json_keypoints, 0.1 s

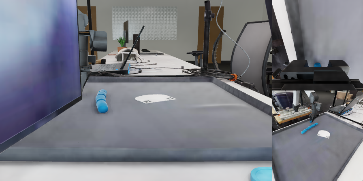R 368 29 17, -5 -1 -100, 100 2 -5, 20. Camera 572 -838 193, 0 98 -19, 100 0 0
{"arm": {"points": [373.1, 30.3, 136.7, 347.4, 28.5, 17.7, 387.7, 29.4, 15.8]}}

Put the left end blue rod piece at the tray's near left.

{"arm": {"points": [375.9, 27.3, 148.9, 360.0, 25.9, 28.4, 399.5, 26.5, 29.6]}}
